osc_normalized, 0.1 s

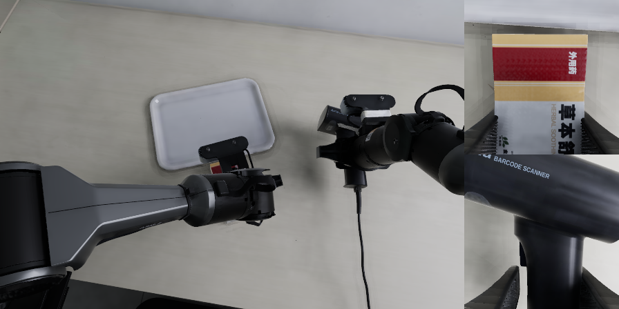R 353 -221 67, 29 5 -96, 17 -98 0, 44. L 258 -5 24, 29 17 -94, 44 -90 -2, 54. Camera 76 -38 615, 40 7 -91, 18 -98 0

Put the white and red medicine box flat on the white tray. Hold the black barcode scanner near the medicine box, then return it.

[0.011, 0.028, 0.022, 0.003, -0.005, -0.008, 0.19, 0.004, 0.002, 0.064, 0.000, 0.000, 0.000, -0.02]
